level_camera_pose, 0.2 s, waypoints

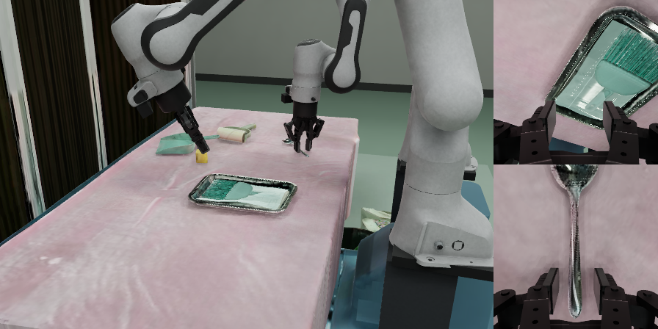R 176 558 1506, -1 100 3, 93 0 38, 30. L -109 397 1099, 43 89 12, -25 0 97, 40. Camera 582, 0 38 92, 100 1 0
R544639627499600503593500538030 L473599525543589512475500597040

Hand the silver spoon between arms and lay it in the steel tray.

R544640627499600503593500538030 L473599525544589512475499597040
